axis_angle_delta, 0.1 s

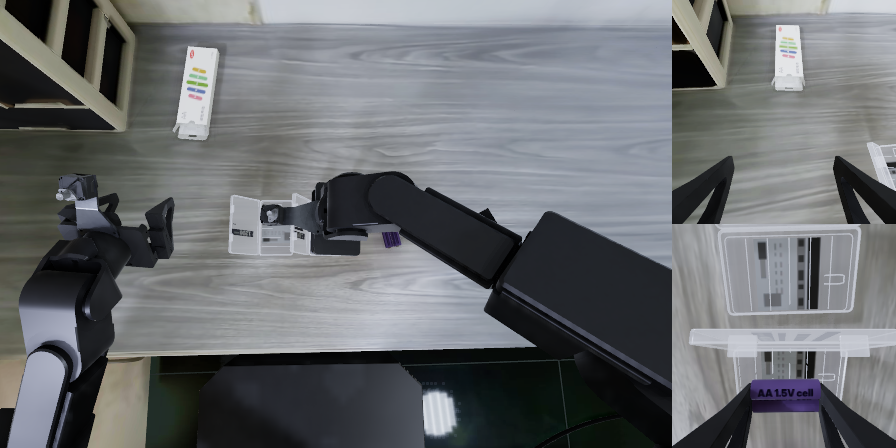R 604 -42 36, 1 17 -99, 100 -3 1, 48. L 629 223 112, 77 -9 -64, -9 -100 3, 78. Base. Camera 507 -39 636, 17 -3 -98, -1 -100 3

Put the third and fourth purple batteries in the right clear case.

right position: 0.0 0.3 -0.7; rotation: -0.01 0.55 -0.83 0.7; gripper: 4.1
left position: -1.8 0.1 0.6; rotation: -0.54 -0.57 -0.62 0.5; gripper: 7.8
base: 0.0 0.0 0.0
